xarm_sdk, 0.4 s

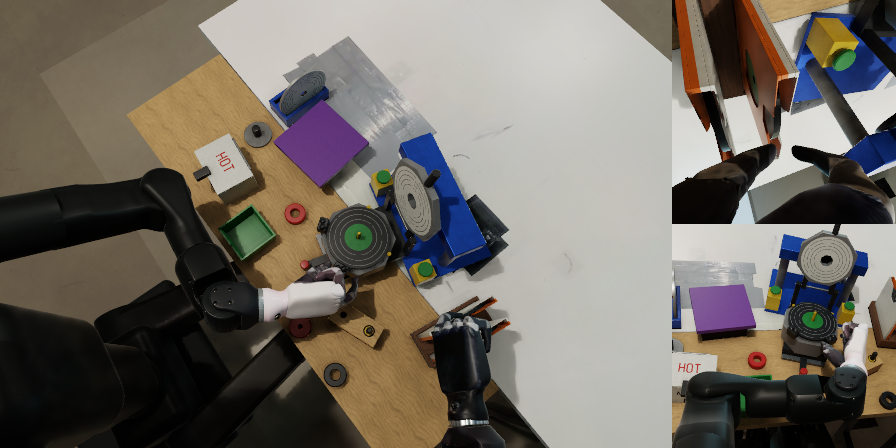R 596 -246 152, 58 32 -75, -6 94 35, 11, tips -19 90 179, -20 122 189, -27 87 128, -44 92 126, -64 97 121. L 472 -65 91, 74 43 -51, 50 -86 0, 46, tips -2 95 165, -4 162 168, 13 111 115, 30 104 112, 46 110 111. Camera 399 -187 917, 13 24 -96, 85 -52 -1
right.set_servo_cartesian([595.8, -245.8, 151.7, 155.4, 33.9, 169.4])
right.set_gripper_position(90)
right.move_thumb(-19.3, 89.6, 179.2)
right.move_index(-19.9, 122.4, 189.4)
right.move_middle(-26.8, 87.1, 128.0)
right.move_ring(-44.3, 91.9, 125.6)
right.move_little(-64.0, 97.2, 121.0)
left.set_servo_cartesian([472.4, -64.9, 91.1, 179.7, -59.3, 30.4])
left.set_gripper_position(427)
left.move_thumb(-2.5, 95.4, 164.7)
left.move_index(-4.1, 162.4, 168.5)
left.move_middle(12.6, 111.1, 114.9)
left.move_ring(29.8, 104.4, 112.0)
left.move_little(45.8, 109.9, 111.5)

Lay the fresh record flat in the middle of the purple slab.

right.set_servo_cartesian([595.8, -245.8, 151.6, 155.5, 33.9, 169.4])
right.set_gripper_position(136)
right.move_thumb(-19.3, 90.1, 179.0)
left.set_servo_cartesian([474.6, -63.1, 90.8, 179.3, -59.6, 30.6])
left.set_gripper_position(0)
left.move_thumb(-2.2, 103.1, 163.2)
left.move_index(-3.7, 152.2, 168.4)
